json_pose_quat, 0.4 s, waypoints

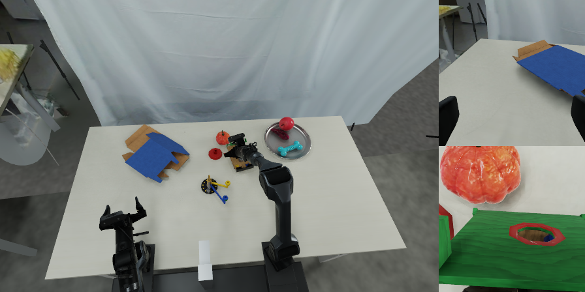R 508 -144 33, 59 17 -79, 28 -96 1, 0. L 170 334 171, 92 30 -25, 31 -95 -2, 100. Camera -149 -11 1054, 56 -4 -83, -3 -100 3
{"right": {"position": [0.508, -0.144, 0.033], "rotation": [0.042, -0.937, -0.137, -0.320], "gripper": 0.000}, "left": {"position": [0.170, 0.334, 0.171], "rotation": [0.104, -0.783, -0.117, -0.602], "gripper": 0.100}}

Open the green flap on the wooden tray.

{"right": {"position": [0.517, -0.141, 0.029], "rotation": [0.036, -0.954, -0.137, -0.263]}}
